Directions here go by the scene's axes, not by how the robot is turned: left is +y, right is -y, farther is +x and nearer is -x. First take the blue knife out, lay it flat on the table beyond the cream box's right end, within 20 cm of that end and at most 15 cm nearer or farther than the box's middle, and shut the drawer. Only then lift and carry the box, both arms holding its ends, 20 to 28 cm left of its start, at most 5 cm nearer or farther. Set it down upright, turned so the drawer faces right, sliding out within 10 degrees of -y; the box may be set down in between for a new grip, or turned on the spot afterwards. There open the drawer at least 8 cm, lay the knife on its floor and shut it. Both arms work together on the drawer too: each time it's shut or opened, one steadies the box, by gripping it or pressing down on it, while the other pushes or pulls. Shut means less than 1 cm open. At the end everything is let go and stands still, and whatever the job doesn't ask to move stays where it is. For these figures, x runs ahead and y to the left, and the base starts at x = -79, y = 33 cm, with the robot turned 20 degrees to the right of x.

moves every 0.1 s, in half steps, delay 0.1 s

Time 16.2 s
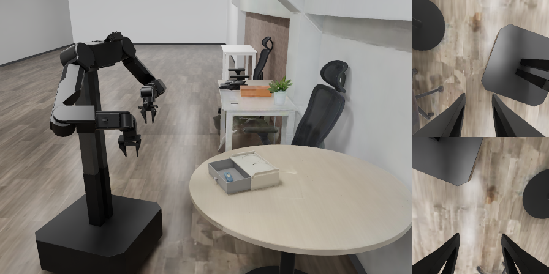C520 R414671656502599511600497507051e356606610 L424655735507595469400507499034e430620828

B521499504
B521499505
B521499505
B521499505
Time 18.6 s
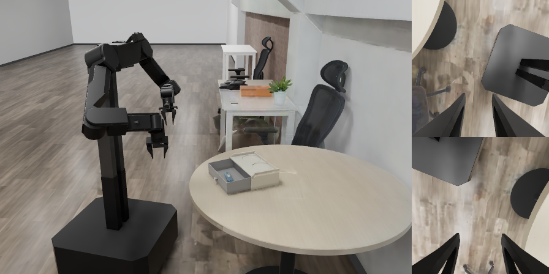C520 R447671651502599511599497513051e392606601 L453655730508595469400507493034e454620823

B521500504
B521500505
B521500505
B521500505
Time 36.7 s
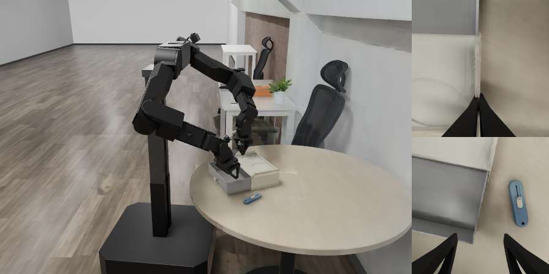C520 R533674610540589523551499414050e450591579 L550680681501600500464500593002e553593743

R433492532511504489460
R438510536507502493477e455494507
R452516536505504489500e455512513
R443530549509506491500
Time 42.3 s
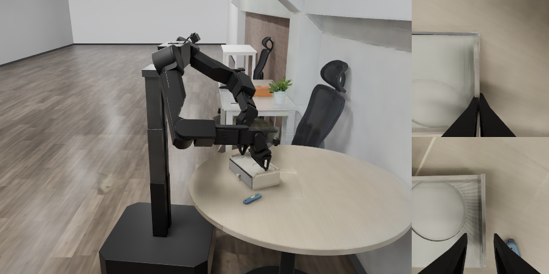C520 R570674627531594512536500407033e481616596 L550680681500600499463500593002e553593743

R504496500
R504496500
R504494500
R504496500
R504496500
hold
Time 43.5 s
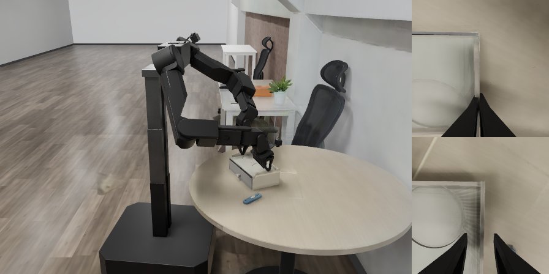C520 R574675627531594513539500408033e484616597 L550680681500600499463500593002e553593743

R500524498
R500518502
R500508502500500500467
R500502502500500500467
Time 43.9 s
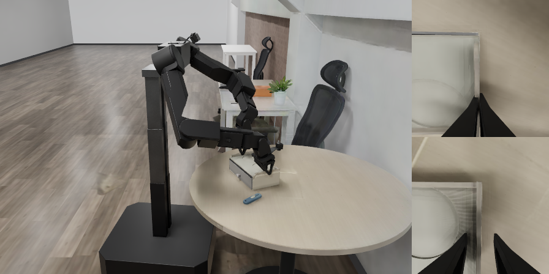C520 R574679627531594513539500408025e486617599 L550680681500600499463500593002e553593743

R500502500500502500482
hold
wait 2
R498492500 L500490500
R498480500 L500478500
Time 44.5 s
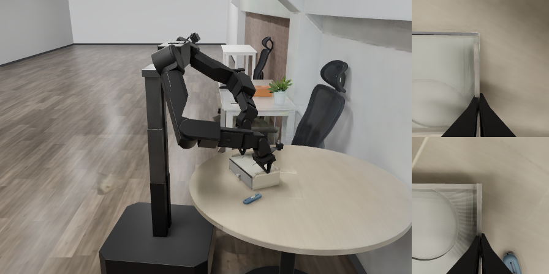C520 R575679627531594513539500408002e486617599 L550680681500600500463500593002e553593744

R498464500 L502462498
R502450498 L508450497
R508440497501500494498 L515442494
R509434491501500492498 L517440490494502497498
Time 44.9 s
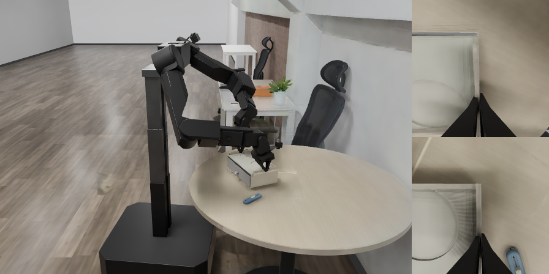C520 R573677628527595513540501408002e486617599 L547676683498600502463497593002e554593745

R511448489501500492498 L517454488493502495498
R513462490501500492498 L517468490496500496498
R511470489 L515476490
R511470491 L515476490
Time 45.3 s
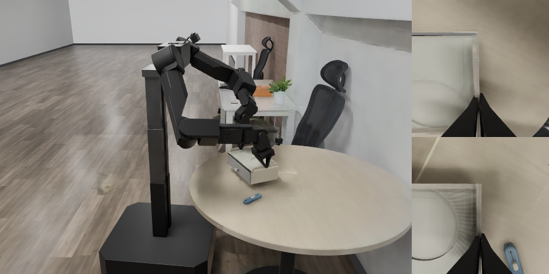C520 R573673628528595513539501408002e485616597 L548673683499600502464498593002e555591746

R511470489 L515476490
R511470491501500494498 L515476490
R509476491 L513482490
R507484495 L509488495
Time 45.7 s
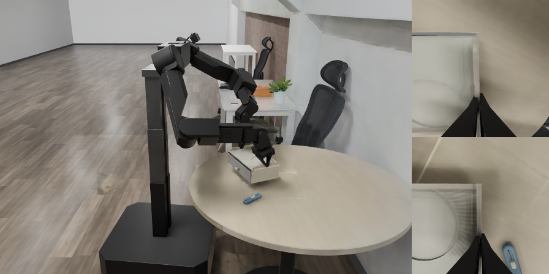C520 R574671627529595513539500408002e485615597 L549671682499600501464499593002e555590746

R502492498 L504494498
R502496500 L504496500
R502496500 L504498500
hold
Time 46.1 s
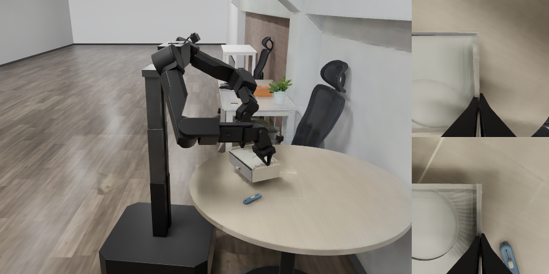C520 R574670627530594513539500408002e485615596 L549670681500600500464500593002e555589746

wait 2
R503500510500496500498 L499500506500496498498
R506500517500494500498 L493500511500492498498
R513506543500484502498 L483504526500484502498
R518512566500476502498 L472508540500476502498
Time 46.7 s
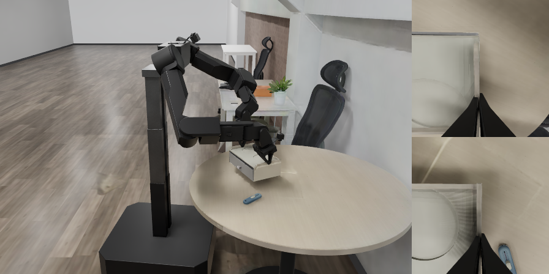C520 R576668628531594514543499409002e487614597 L549669682501600499460501591002e556589748

R522518580500472504498 L469516548502474502499
R518522582498472504498 L466516549502474504499
R513518559498480504498 L474514533500484502499
R511518561498480504498 L476512533500484502499
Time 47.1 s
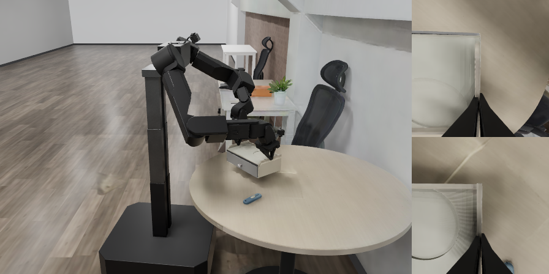C520 R580668640529594520558500418002e494615600 L544669688501600499444501583002e555593757

R514518569498476504498 L472510534502476502499
R514518563498480502498 L476510531502482504499
R512520563498480502498 L478512531502482504499
R511518571498476504498 L473510529500476502499
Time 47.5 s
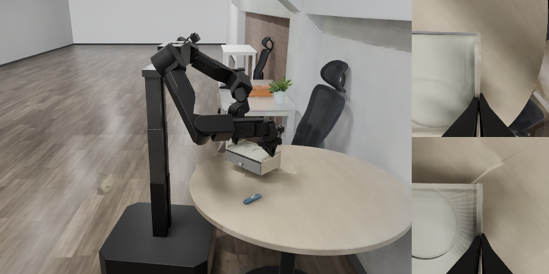C520 R583668651526594524569500427002e501615605 L541670694501600499433501574002e554597765

R510516563498480504498 L475510529500482502499
R508518568498480504498 L475510529502482504499e497500527
R507520574496474502498 L475508527500478504499e499498522
R508516568498480502498 L482510532504486502499
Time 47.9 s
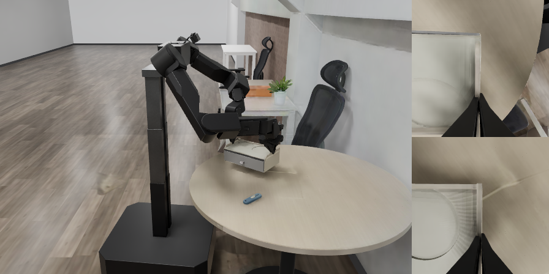C520 R586669662521594527579500439002e508614610 L537671697500600498422502562002e552599771

R507516572498480504498 L484508532504482502499
R505518578498474504498 L477510527502478502499
R503520574497478504498 L477512529502482504499e496498521
R503518572496478502498 L481512528502482502499e500492518
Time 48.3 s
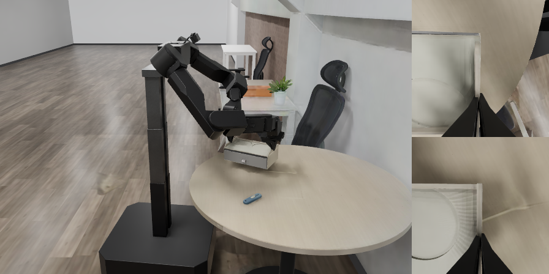C520 R588670674517594530587500451002e516613617 L535671702501600498414501550002e551600776

R503516578498476502498 L483508528504480500499
R504512570498480502498 L485506526502484502499
R499518573497478504498 L483510526502482504499
R495518579497474504498 L481510524502476502499e496500517
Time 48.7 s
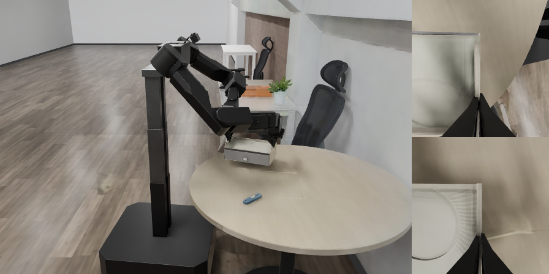C520 R590670685513594533593500464002e523611625 L534672706501600499408501538002e551600780

R499514575496478502498 L485510524502480502499e501490512
R497514575498480502498 L489508529504484502499
R497516579496476502498 L489508527504480502499
R495516575496478502498 L487508524502482504499
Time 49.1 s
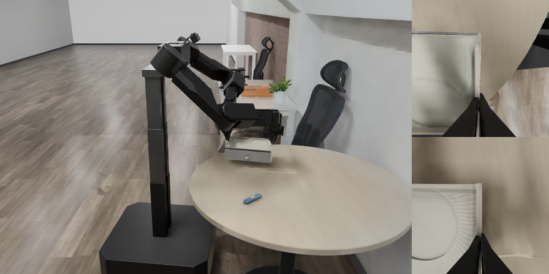C520 R591671697508594534598499478002e530609635 L532672709501600499403502523002e550600783

R491518574496478502498 L487510524502482504499e497498512
R491518574496476502498 L488510522500478502499e499494508
R492526565496480502498 L491522523504486502499
R494536551496486502498 L494532521504490502499
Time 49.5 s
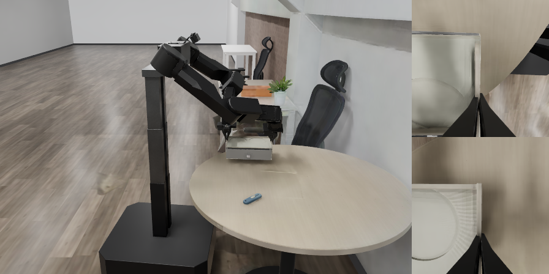C520 R591672710503593536600499493002e536604646 L531673712501600498400501509002e549600785

R489544527495492505498 L491538509502494502499
R488544518495496505498 L489540507
R489534511 L493534507e502502486
R491526509 L495526505e506498483
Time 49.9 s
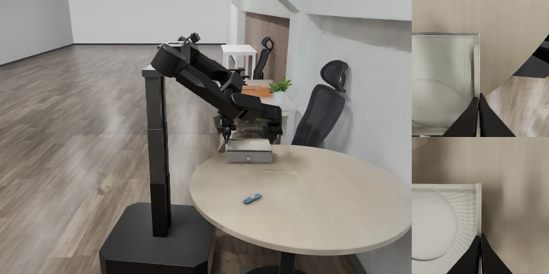C520 R591678714501593536600500497002e539602653 L531678714500600498400500504002e548602786

R493516509496498500514 L497516506506502499499
R493512509494498501510 L494512503
R491512509494498501507 L494510501
R487514510 L494508501
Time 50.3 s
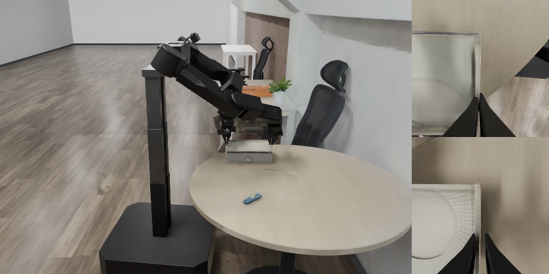C520 R592678714501593536600500497011e539601654 L531680715501600498400501504002e548601786

R485516510 L494508499
R485516510 L494508501
R487494510498498502522 L496508500
R490472501498498502522 L496506500
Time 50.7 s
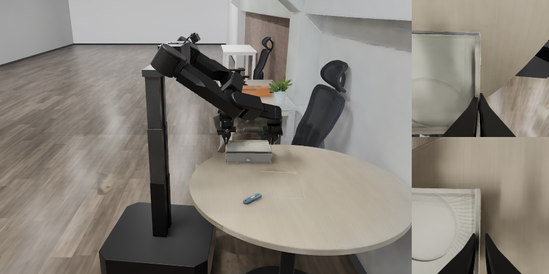C520 R591678715501594534600499498016e539601654 L531680715501600499400501505002e548601785

R488444497506500501513 L498502500
R485438476 L498500500
R482452466 L498498502
R463484456506500501500 Le509488493
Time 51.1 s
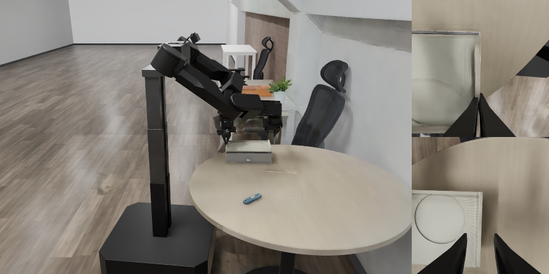C520 R590666714501594533600499498033e537603648 L531680715501600500400501505002e549601785

R450502450508500501500 Le509486493
R443514430506502503500 L496498502
R459514446 L496498502
R464504454504500502500 L496498500
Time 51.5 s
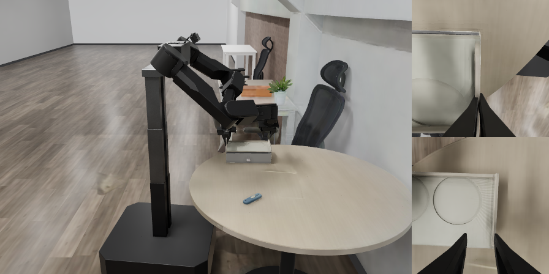C520 R583665705501593536600500498033e531608636 L531680715501600500400501505002e550600784

R456500451508500501500 L496498500
R445508430506502501500
R457516443
R458512453504502502500 Le507488495
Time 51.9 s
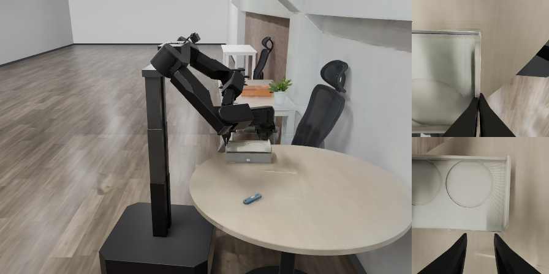C520 R577665695502592539600499498033e523611625 L531680715501600500400501505002e550600783

R452504455508500501500 Le507488493
R441512431506500503500
R457516443
R461526460502502502516
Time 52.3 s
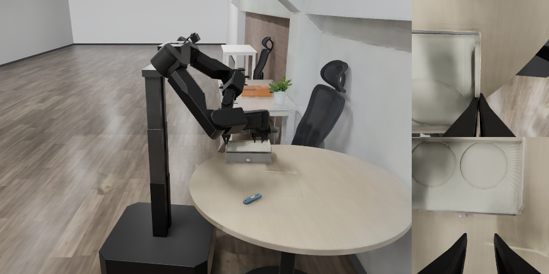C520 R570665686501591542600499498033e515613616 L531680715501600500400501505002e551599783

R454538471506500501516
R440560453502502504509e434532472
R452570466501504506500e446534488
R469562496
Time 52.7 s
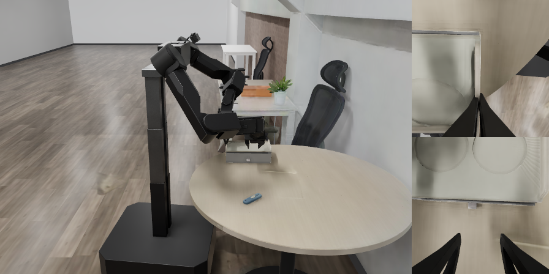C520 R563672682502589546600499498049e508616612 L531680714501600500400501505002e551599782

R481550512
R484544518
R481540512
R483536508
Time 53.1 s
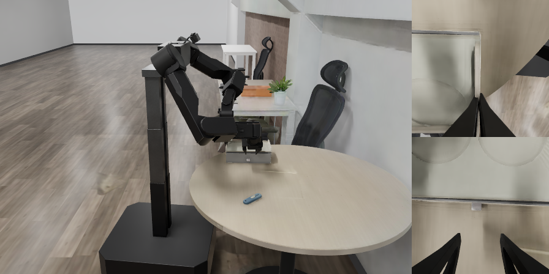C520 R561679683502588547600498498049e505620614 L531680714501600500400501505002e551599782

R485532508
R483530512
R481530510
R481532510
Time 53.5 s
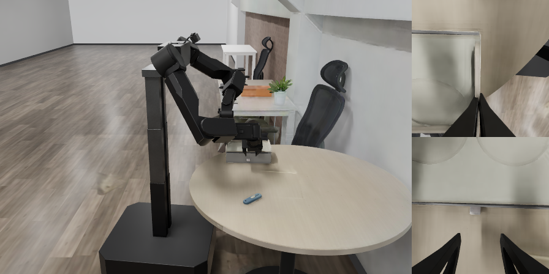C520 R561682685503588547600498497049e506621616 L531680714501600500400501505002e551599782

R481530510
R481530510
R480526504
R482522500
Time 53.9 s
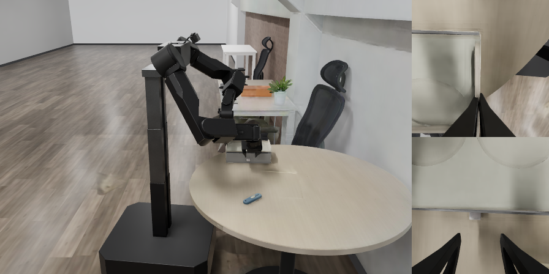C520 R561685687503588547600498498049e506622617 L531680714501600500400501505002e551599782

R484518500
R482518500
R484516500
R484516500
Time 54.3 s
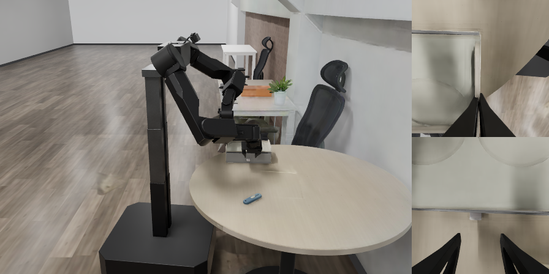C520 R561685686502588547600499497049e506622618 L531680714501600500400501505002e551599782

R486512502
R492506501
hold
hold
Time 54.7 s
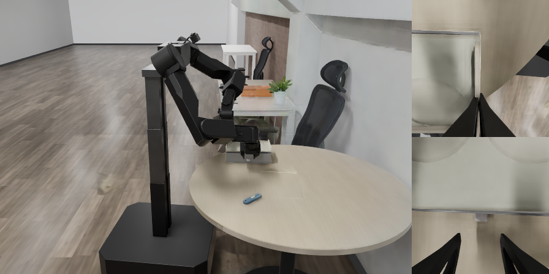C520 R559687687501588547600500497049e505623618 L531680714501600500400501505002e551599782

hold
R499512510
R500524518
R499528524
R499526522500502502500
R502522516
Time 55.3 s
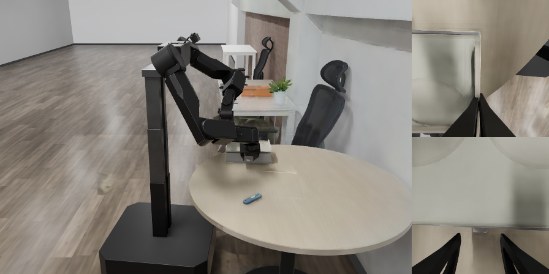C520 R559691690501588547600500497049e506624621 L531680714501600500400501505002e551599782

R499520512
R499514508
R501510506
R500506502500502500460
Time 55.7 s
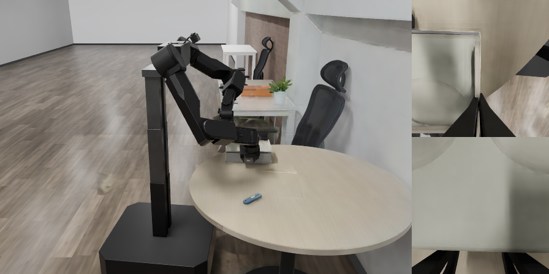C520 R559694693501588547600500496049e507625624 L530680714501600500400501505002e551599782

R500502502500502500460
R498500500500500500466
R502498500500500500483
R502498500500500500483
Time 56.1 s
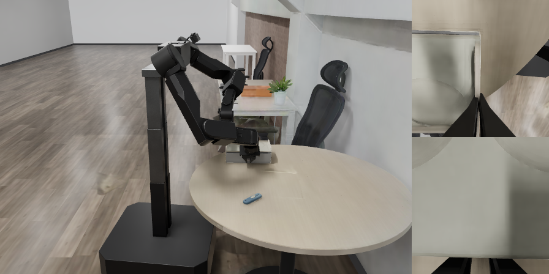C520 R559695693501588547600501496018e507625624 L531680714501600500400501505002e551599782

R502498500500500500483
R501498492
R500498484
R501498458
R500498436
R499498411
R500498401
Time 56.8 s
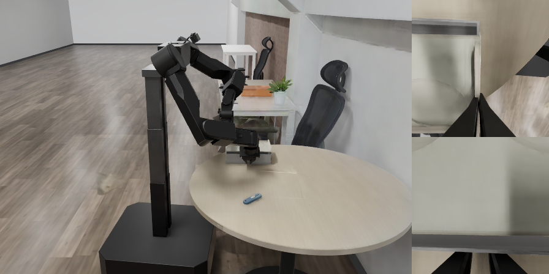C520 R559695689501587549600501496018e506624621 L530680714501600500400501505002e551599782

R500498401
R500498403
R499498407494500499490
R497500410494500499490
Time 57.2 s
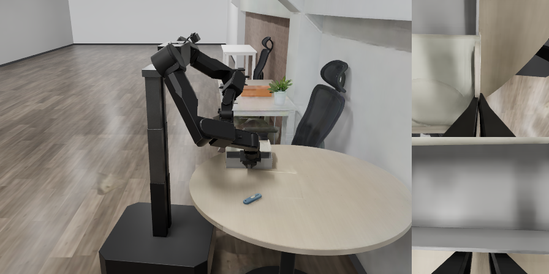C520 R558695675502587549600501496018e504620613 L530680714501600500400501505002e551599782

R498500418494500501490
R497500428492500501490
R499500442492500501490
R498500450494500501490
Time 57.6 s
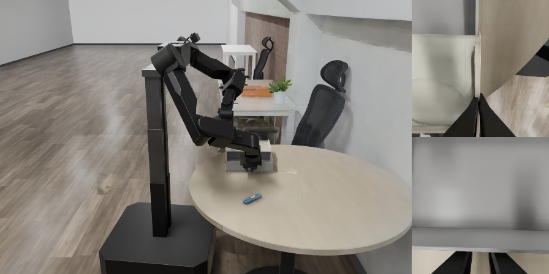C520 R558695665502587550600500496018e503617608 L530680714501600500400501505002e551599782

R499500460494500501528
R500500466492500501528
R501498472494500501523
R507492475496502498505
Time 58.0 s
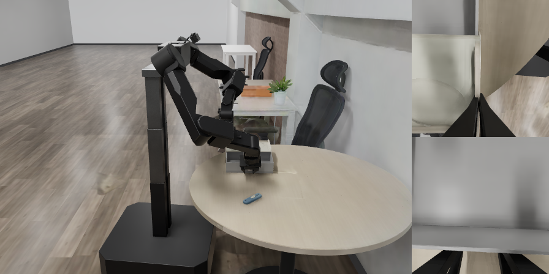C520 R557696662501587549600501497042e502616607 L530680714501600500400500505002e551599782

R509494475
R509492477
R508492481
R509480475
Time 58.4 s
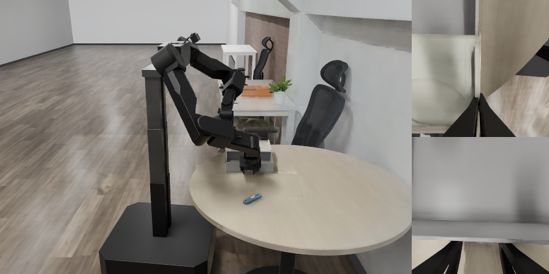C520 R556696660501588547600501496044e502615606 L530680714500600500400500505002e551599782

R506466467
R506458447496508498515
R507454441494514497515
R505462457498510496509
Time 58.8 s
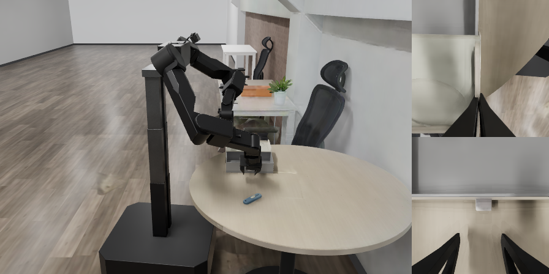C520 R557692651502590543600502492054e500612602 L530680714500600500400500505002e551599782

R497474458494516499500
R492480453488526503500
R487482441486528504500
R480486436485528506500
